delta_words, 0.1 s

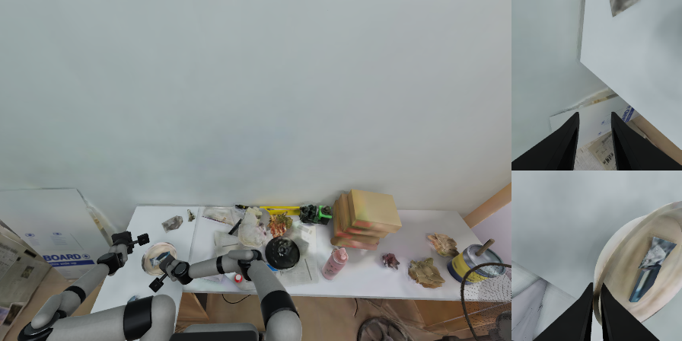R -377 1097 393, -39 88 28, -73 -48 49, 7. L -579 997 500, -23 64 73, 18 76 -62, 32. Camera 1204, 2 72 69, 100 -3 0

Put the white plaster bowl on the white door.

R left 25 down 25 near 3 tipnear 1 ccw 1 close 7 L right 0 open 1
